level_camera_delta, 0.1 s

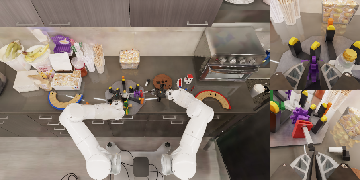R 123 1184 697, -74 50 45, 23 -43 87, 0. L -147 1164 662, -10 56 82, 99 1 12, 14. Camera 1234, 0 86 51, 100 1 0

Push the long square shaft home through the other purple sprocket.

L500500500500500500501
